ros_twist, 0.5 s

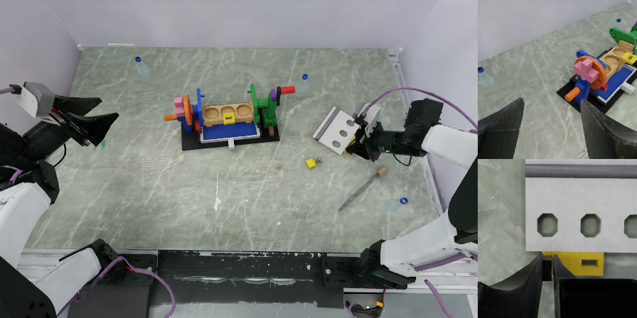R 339 -322 30, 43 60 -67, 81 -58 0, 10. L 330 304 232, 79 -61 0, -61 -79 0, 58. Camera 1 -1 720, 39 1 -92, 1 -100 0

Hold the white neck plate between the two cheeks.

right_twist: {linear: {x: 0.022, y: 0.013, z: 0.132}, angular: {x: -0.04, y: 0.04, z: -0.09}}
right_gripper: {position: 0.000}
left_twist: {linear: {x: 0.023, y: -0.158, z: -0.028}, angular: {x: 0.47, y: -0.22, z: -0.30}}
left_gripper: {position: 0.039}
